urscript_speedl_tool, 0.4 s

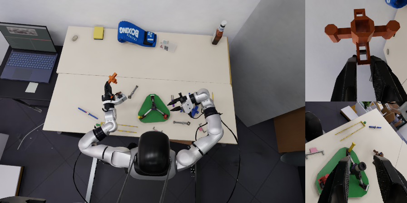R 107 859 273, -87 44 -24, -47 -56 68, 29. L -221 827 386, -13 -4 99, 7 100 6, 15. Camera 1079, 1 94 33, 100 -1 0

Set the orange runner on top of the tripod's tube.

speedl(in_tool([0.037, 0.026, -0.022, -0.37, 0.25, 0.03]), a=5) # right
rq_move(161) # right
speedl(in_tool([0.051, -0.091, 0.000, 0.59, 0.14, 0.39]), a=5) # left
rq_move(255) # left
